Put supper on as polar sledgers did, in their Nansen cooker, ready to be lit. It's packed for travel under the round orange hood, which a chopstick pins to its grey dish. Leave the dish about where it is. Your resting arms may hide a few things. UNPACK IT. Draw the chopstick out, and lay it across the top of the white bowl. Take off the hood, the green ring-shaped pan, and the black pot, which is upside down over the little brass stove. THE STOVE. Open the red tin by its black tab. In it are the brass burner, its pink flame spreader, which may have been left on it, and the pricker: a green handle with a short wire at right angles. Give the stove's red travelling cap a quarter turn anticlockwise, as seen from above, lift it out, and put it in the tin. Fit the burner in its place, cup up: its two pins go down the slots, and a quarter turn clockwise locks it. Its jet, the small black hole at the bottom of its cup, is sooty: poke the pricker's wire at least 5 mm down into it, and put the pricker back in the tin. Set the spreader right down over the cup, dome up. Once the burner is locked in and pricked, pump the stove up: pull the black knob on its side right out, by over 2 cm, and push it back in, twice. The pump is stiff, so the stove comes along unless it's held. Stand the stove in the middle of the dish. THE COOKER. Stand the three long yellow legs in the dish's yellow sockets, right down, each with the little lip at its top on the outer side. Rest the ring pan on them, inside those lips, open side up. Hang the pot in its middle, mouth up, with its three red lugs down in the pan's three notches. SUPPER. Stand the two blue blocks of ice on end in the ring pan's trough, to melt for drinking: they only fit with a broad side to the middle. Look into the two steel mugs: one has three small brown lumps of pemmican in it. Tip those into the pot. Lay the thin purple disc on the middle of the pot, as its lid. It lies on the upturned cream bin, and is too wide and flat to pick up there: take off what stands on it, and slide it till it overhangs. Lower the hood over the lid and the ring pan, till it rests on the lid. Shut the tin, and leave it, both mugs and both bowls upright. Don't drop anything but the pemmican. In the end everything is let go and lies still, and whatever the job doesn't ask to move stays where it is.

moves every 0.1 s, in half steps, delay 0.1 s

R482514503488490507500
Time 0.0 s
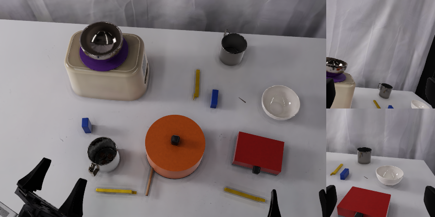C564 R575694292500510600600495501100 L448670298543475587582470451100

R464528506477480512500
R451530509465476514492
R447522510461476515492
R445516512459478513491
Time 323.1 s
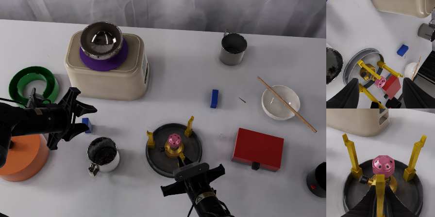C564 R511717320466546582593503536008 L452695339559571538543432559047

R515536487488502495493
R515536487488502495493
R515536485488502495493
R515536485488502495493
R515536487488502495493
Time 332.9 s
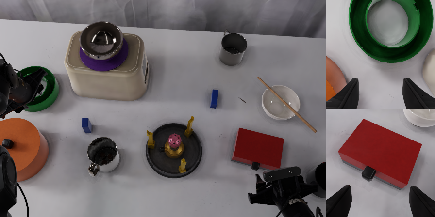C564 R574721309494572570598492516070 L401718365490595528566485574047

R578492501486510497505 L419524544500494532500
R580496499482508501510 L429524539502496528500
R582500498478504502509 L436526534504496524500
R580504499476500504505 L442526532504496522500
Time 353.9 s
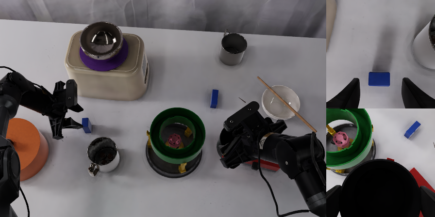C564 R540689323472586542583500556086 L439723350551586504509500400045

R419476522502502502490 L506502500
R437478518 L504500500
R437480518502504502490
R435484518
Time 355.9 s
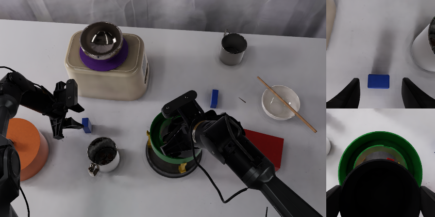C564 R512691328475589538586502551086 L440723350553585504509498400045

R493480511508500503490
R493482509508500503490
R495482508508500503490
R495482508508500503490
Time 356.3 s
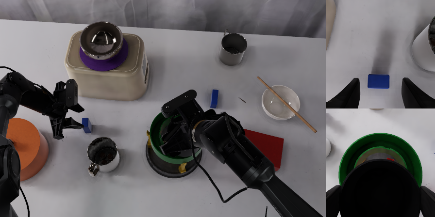C564 R511691329475589539586502551086 L440723350553585504509498400045

R495482508508500503490
R495482508508500503490
R495482508508500503490
R494484506508500503490
R496486506506500504490
R498490502
R500490500
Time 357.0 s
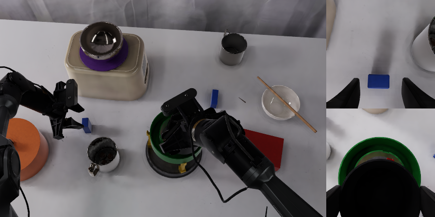C564 R511690330474588541586502550086 L440723350553585504509498400045

R498490500
R498490500
R498490498
R498492498
R500492500
R500492500
R500492500
R498492498
R498492498
R493492511504496502490
R487490519504496502490
R484492523504494502490
R487498519
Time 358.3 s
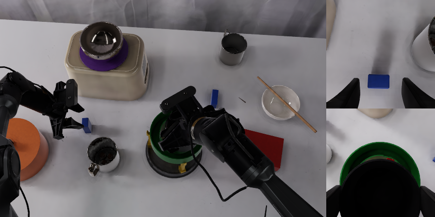C564 R509688332473586542586501552086 L440723350553585504509498400045

R491506515
R493506517500496500490
R493506519
R493504517
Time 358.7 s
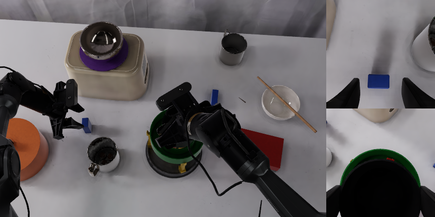C564 R508689334473586542584500554086 L440723350553585504509498400045

R495510510
R498514506
R500514504
R502514502
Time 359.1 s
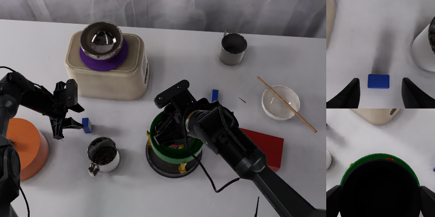C564 R507689335472586543584500554086 L440723350553585504509498400045

R502512500
R502510500
R502510500
R502510500
R502510500
R502510500
R502510500
R502508502
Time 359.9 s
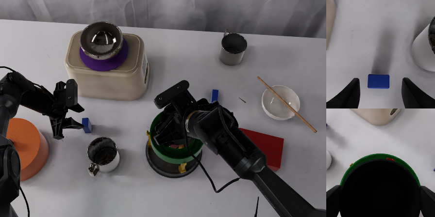C564 R507690335472586543584501554086 L440723350553585504509498400045

R502508502
R502504500
hold
hold
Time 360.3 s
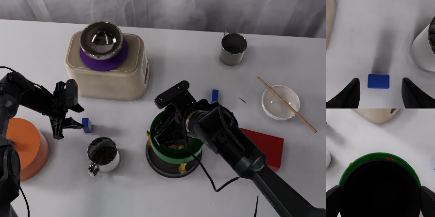C564 R507691335472586542584501554086 L440723350553585504509498400045

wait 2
R502504500
R502508500498498502490
R502512500
R500512500
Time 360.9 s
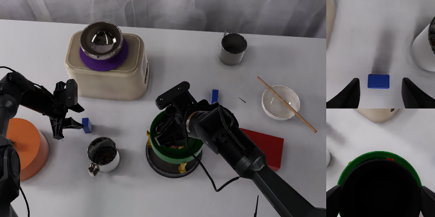C564 R508692335471587541584502554086 L440723350553585504509498400045

R500510500
R500510500
R500510500
R498510502
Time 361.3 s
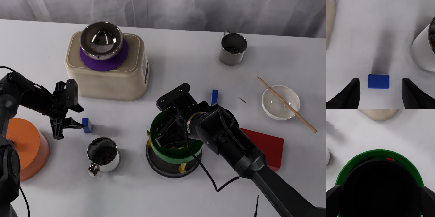C564 R508694335471587541584502555086 L440723350553585504509498400045

R498520502
R498530502
R500526500
R498526500
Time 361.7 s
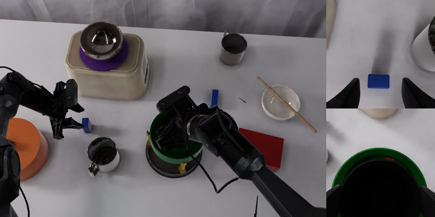C564 R508698335471586541584502555086 L440723350553585504509498400045

R498524500
R498524502
R498522500
R498520500
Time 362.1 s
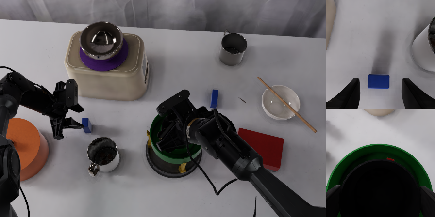C564 R508702335471586541584502555086 L440723350553585504509498400045

R498514500
R498514500
R498516500
R498516500
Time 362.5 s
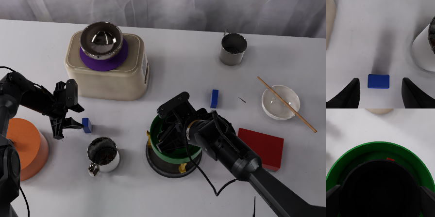C564 R508704336471586541584502555086 L440723350553585504509498400045

R498510500
R500508498
R500510498
R500510498
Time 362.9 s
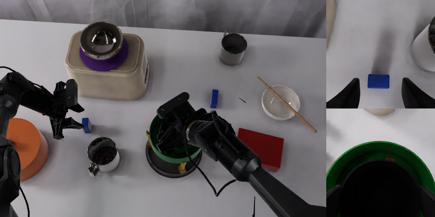C564 R508704336470586542584502555086 L440723350553585504509498400045

R500510498
R500510498
R500510498
R500508498
R500508498
R500508498
R500508498
R500508498
R500508498
R500508498
R500508498
R500508498
R500506498
R500506498
R500506498
R500506498
R500506498
R500506498
R500506498
R500506498
R500506498
R502504498
R502504498
R502504498498502498514
R502504498498500498514
R502504498498502498512
R500486500
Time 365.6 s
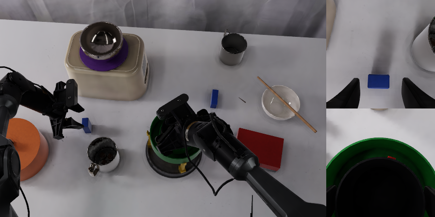C564 R508708335472588539584502554098 L440723350553585504509498400045

R498476502
R500474502
R500474504
R500474504
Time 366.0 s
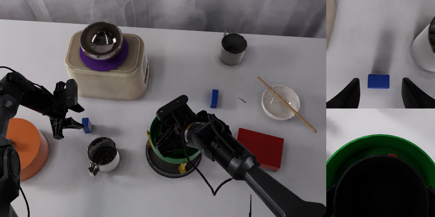C564 R508708335472588539584503554098 L440723350553585504509498400045

R500474504
R500474502
R500472502
R500474504
R500474502
R500474502
R500474502
R500474502
R500474502
R500476502
R500478502
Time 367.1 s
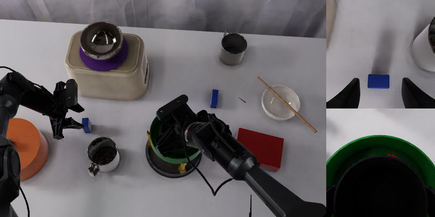C564 R508707336472587540584502554098 L440723350553585504509498400045

R500488500
R500492500
R500494500
R500494500
R500494500
R500494500
R502494500
R500494500
R500494500
R500496500
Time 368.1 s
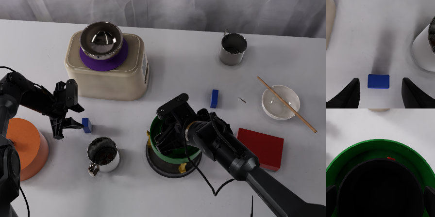C564 R508706336472587541584502554098 L440723350553585504509498400045

hold
L502522504500498500500
L506544506500496500500
L506540506
L508544505
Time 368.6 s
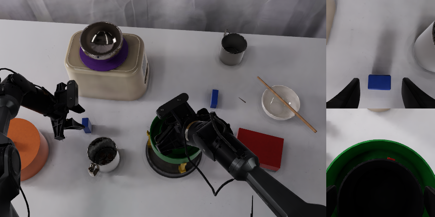C564 R508706336472587541584502554098 L440728351553585504511498401045

L510542503
L510534503
L508522501
L506512500
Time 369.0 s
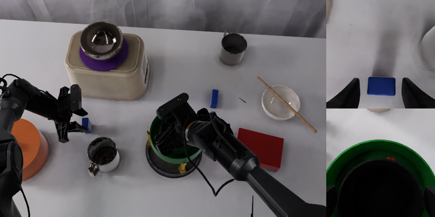C564 R508705336472587541584502554098 L441732351553585504511498401045

L504508500
L504506500
L504506500502500502460
L504506500500500502460
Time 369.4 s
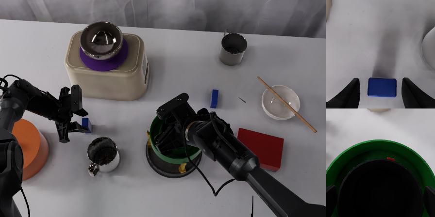C564 R508705336471587541584502554098 L441733351553585504511498401031

L504506500500500502470
L504506500500500502472
L504506500500500502472
L504504500502500502472
L504480498
L504456498
L504458498
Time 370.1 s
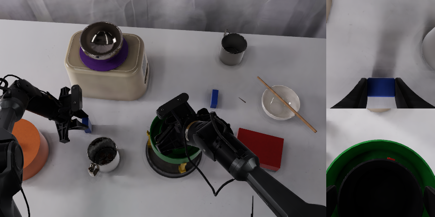C564 R508705336471587541584502554098 L441731351553585505512498401029

L502470498
L502484498
L502490498
L502492498
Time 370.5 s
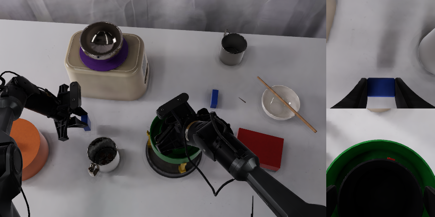C564 R508705336471587541584502554098 L441728351553585505512499401029

L502492500
L502492500
L502490500
L502492498
L502492498
L502492498
L502492498
L502492498
R502464502 L527454488504498504490
R506430504500502502500 L553418478506496506490
R517428517502510504490 L564410474508496505490
R532444532502520506490 L562422472506494504490
R541466543500526506494 L556436472504494504490
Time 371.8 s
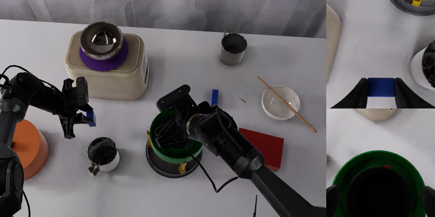C564 R509694338471585544586503551090 L450714349550586511513505401029

R535482536500520504500 L537460479
R537500540498522502489 L539462479
R539516545496524500489 L547458477502494500490
R546524553494530500494 L558450474502494500490
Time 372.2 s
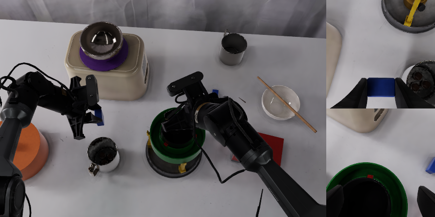C564 R514690344474584548591505541079 L457707346549586513515506401029

R537524542494522498500 L545462481
R537532542492522499488 L545464483502494500490
R539540545490524499488 L551460482502494500490
R546550553488528499494 L563450480504494498490
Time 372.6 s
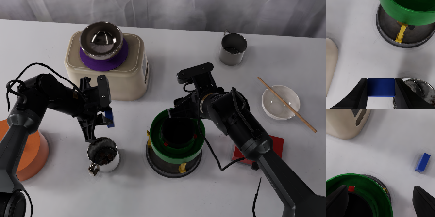C564 R519693350479585549596507529068 L466700342548586514517506402029

R537542540490522497500 L547460487504494498490
R537548538490522497489 L549462485502494496490
R539552543490522497489 L557462482502494496490
R546560551490526497494 L569458477502494496490
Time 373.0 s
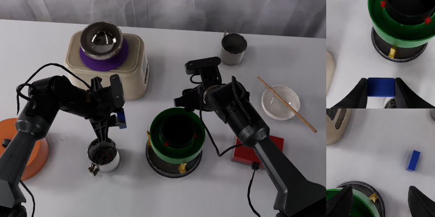C564 R524698357486587547598507517058 L475694338549586515520506402029

R539552537490520497500 L551466484502494496490
R537556536490520497491 L553474482498492496490
R537562538490520497491 L563480480494492496490
R541574543488524497495 L576480475492492497490
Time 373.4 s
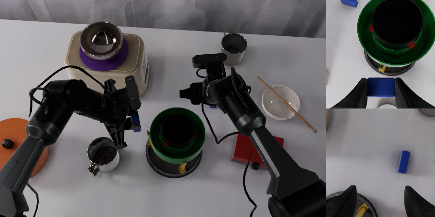C564 R529706363492589544600507506049 L485690334550585515522504403029

R534560530490518497500 L557486482494494496490
R534564528490518497492 L537510491496494498490
R532568530490516495492 L524528498496494500490
R534574532488518495500 L520536503496494500490
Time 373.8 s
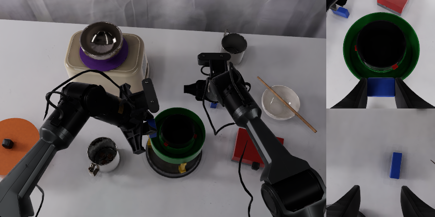C564 R533715368497591541600506496042 L493689330551585513524500403029

R530564524490514495500 L518534505
R525556516492512497495 L513522507
R521548513494508496495 L507512510
R519544513494508498500 L505508510
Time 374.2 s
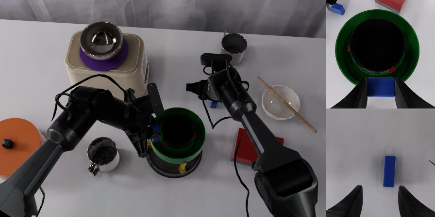C564 R536723371501593537599503490038 L494692329550586512525498403029

R519540513494506498500 L505506510
R517536511496506498500 L505506510
R515534509496506498500 L505506510
R513532507496506498500 L505506510
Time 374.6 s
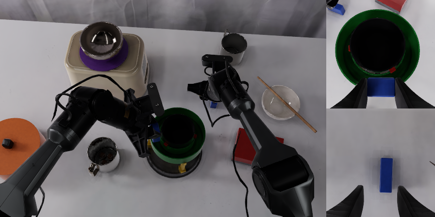C564 R537727372502594535599503487038 L494692329550586512525498403029

R513532509498504498500 L505506510
R515530509498504498500 L505506508
R515526509 L502504504
R513520507
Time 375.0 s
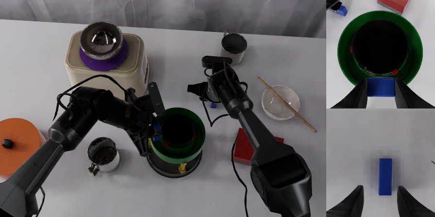C564 R538730372503594534599502486038 L495693331551585513526499404029

R511516507
R511514507
R511514507
R510514505
R510514505
R510514505
R510514505
R510514505
R508512503
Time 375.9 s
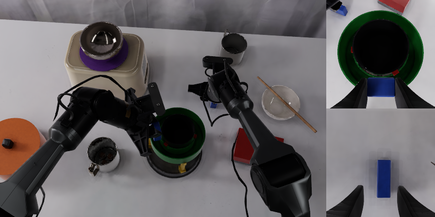C564 R538730373503594534599502486038 L495693331551585513526499404029

R506512504
R506510504
R504508502
R504506502
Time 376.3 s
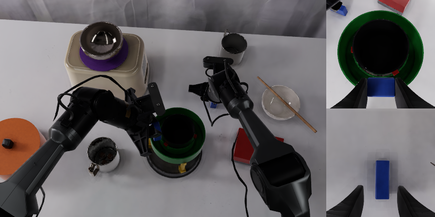C564 R539731373503594534599502485038 L495693331551585513526499404029

R504506502
R504506502
R504506502
R504506502
R504506502
R504506502
R504506502
R504506502
R502504502
R502504500
hold
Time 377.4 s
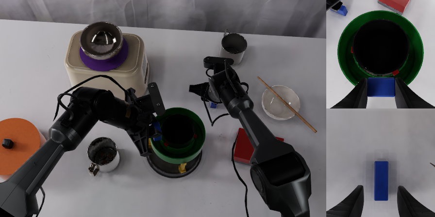C564 R539731373504594534599502485038 L495693331551585513526499404029

hold
hold
hold
L498506500
L498512498500498500490
